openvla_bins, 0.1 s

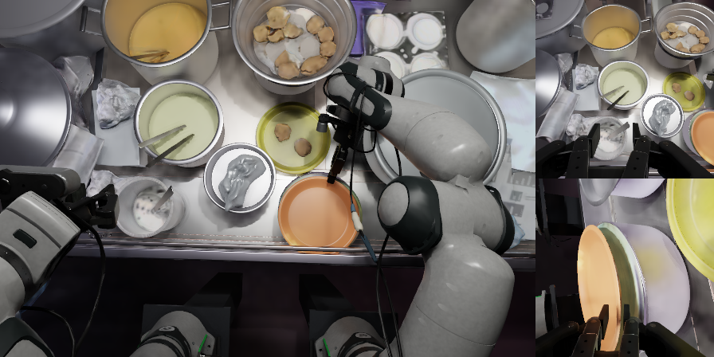R 193 -2 996, -26 89 38, 20 -34 92, 22. L -276 21 526, 1 -36 93, 100 5 1, 44. Camera 1113, -1 -13 -99

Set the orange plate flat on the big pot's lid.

127 131 129 128 128 128 64 128 128 128 128 128 128 127
